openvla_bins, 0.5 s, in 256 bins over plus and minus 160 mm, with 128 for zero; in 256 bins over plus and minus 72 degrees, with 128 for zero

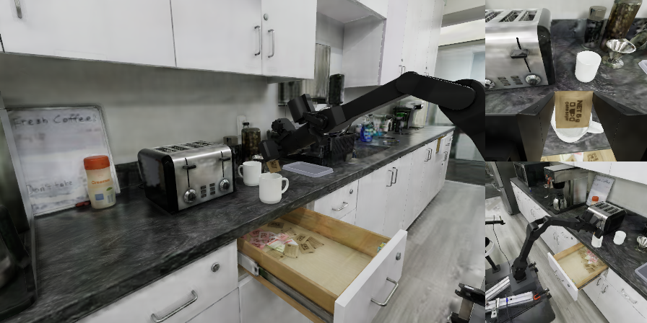R 98 -19 778, -50 33 80, 80 -16 57, 46. Camera 325, -3 -97 -23

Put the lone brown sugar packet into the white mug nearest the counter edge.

125 162 143 129 127 128 119
